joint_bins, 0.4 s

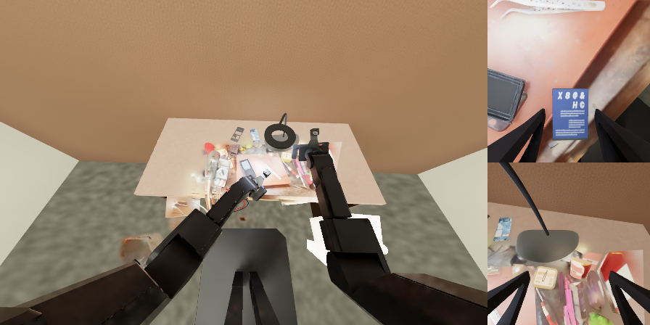R joints -5 9 1 -87 1 -1 34, 604 -269 171, 85 -10 -52, -2 -99 16, 99. L joints 8 1 -36 69 0 -15 -51, 450 -49 17, 27 -32 -91, -77 -64 0, 61. Torso joints 0. Base. Camera 217 25 683, 50 -1 -87, 0 -100 1

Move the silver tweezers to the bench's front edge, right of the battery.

128 129 128 128 127 134 132 253 121 121 129 154 133 128 106 156 128 128 128 128
